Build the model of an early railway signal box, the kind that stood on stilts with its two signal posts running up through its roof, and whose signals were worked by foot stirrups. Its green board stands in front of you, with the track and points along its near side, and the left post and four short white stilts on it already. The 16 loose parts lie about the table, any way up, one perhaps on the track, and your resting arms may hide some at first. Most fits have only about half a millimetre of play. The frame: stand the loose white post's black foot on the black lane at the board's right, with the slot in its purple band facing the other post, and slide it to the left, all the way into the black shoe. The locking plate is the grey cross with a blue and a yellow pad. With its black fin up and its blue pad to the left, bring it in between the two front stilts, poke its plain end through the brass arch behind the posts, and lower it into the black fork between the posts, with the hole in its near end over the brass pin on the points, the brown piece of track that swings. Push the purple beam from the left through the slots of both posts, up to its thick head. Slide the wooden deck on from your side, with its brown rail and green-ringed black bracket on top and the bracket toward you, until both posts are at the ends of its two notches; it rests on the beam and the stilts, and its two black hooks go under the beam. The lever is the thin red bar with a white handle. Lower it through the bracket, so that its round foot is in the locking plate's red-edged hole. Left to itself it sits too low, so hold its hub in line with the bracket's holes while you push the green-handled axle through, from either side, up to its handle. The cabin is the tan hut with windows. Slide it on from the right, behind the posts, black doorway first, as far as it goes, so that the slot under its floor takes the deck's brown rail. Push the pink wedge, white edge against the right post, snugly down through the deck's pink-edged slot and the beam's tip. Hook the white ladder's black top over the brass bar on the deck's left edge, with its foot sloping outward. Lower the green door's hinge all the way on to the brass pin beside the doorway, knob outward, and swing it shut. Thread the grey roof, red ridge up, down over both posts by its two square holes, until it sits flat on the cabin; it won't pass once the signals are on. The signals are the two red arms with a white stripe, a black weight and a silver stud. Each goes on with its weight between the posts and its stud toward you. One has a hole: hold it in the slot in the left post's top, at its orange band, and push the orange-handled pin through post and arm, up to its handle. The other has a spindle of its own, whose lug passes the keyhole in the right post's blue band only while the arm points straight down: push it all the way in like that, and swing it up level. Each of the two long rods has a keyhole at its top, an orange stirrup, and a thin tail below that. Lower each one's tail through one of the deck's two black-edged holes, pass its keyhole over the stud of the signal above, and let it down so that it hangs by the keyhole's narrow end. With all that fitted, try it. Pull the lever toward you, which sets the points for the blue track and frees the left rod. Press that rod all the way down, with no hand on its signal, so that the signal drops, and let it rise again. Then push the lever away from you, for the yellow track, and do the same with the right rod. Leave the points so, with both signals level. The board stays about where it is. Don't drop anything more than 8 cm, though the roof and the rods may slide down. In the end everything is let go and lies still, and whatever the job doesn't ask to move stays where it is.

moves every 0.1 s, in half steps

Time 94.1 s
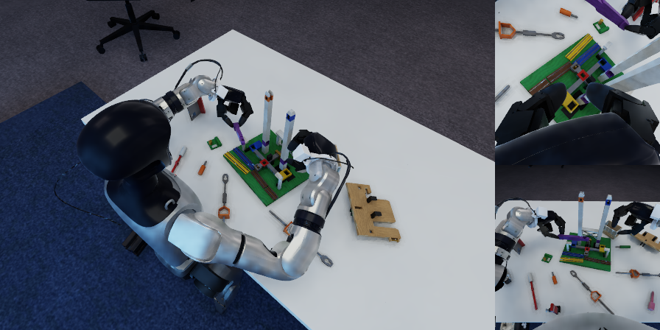C553 R526657378442574534516469594022e519652308 L490669420507575434599504516015e429650404

R549524512486526460500 L484514575529468514490
R553526510484524459500 L484514575530468512490
R556528504485522457500 L484516576532468513490
R559528502486522456500 L485516579532468511490
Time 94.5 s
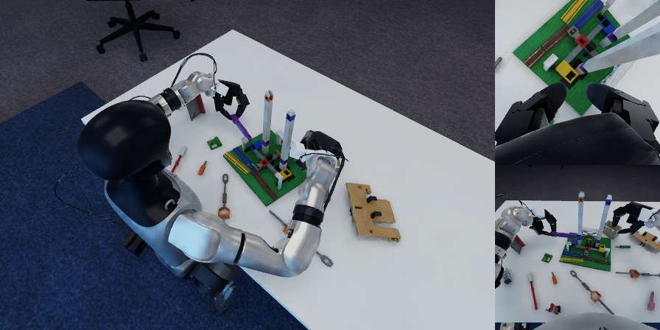C553 R534663380465588532520473594022e520650309 L488672432512586450594507534015e429648404

R564530495487520454500 L485518579534470512490
R565530493487518454500 L485522577534470512490
R569530486487516454500 L494524564533472509490
R570528483487514452500 L503524550530476507490
